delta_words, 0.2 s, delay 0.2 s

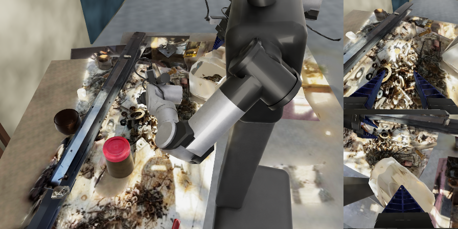R 199 782 1155, -52 81 -27, -22 18 96, 0. L -86 870 914, -21 68 71, 96 0 28, 81. Camera 985, 0 73 68, 100 0 0

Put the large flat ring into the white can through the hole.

R tipaway 0 L left 62 down 36 near 22 tipnear 2 ccw 8 tipright 1 open 9
